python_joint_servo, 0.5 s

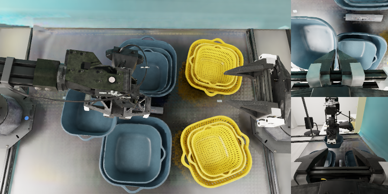R joints -4 -57 68 0 -10 1, 25 -183 306, 7 100 -4, 100 -7 -1, 61. L joints -1 14 -2 -1 88 -86, -5 78 172, -2 17 -99, -7 -98 -16, 2. Camera -129 12 716, 29 -2 -96, 2 -100 3
right.servo_j([-0.062, -0.989, 1.192, -0.003, -0.167, 0.014])
right.gripper.move(0.061)
left.servo_j([-0.010, 0.238, -0.038, -0.016, 1.534, -1.506])
left.gripper.move(0.002)

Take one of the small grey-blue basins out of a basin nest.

left.servo_j([0.088, 0.155, 0.218, 0.031, 1.381, -1.411])
left.gripper.move(0.000)
